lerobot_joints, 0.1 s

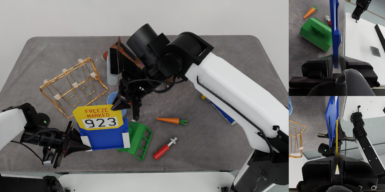R joints 48 105 116 -70 -38 -30, 201 85 303, -21 71 -67, -97 -8 22, 3. L joints 17 84 40 -81 54 -71, 150 198 116, -11 -87 -47, -93 -8 36, 12. Camera -5 8 695, 52 -1 -85, -1 -100 0
{"right_j1.pos": 48.5, "right_j2.pos": 105.4, "right_j3.pos": 115.6, "right_j4.pos": -70.1, "right_j5.pos": -38.2, "right_j6.pos": -29.9, "right_grip.pos": 3, "left_j1.pos": 16.7, "left_j2.pos": 84.1, "left_j3.pos": 39.9, "left_j4.pos": -80.9, "left_j5.pos": 54.2, "left_j6.pos": -70.7, "left_grip.pos": 14}

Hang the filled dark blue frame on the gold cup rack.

{"right_j1.pos": 46.7, "right_j2.pos": 105.9, "right_j3.pos": 112.1, "right_j4.pos": -67.3, "right_j5.pos": -40.8, "right_j6.pos": -30.4, "right_grip.pos": 0, "left_j1.pos": 16.8, "left_j2.pos": 84.1, "left_j3.pos": 39.9, "left_j4.pos": -80.9, "left_j5.pos": 54.2, "left_j6.pos": -70.7, "left_grip.pos": 0}
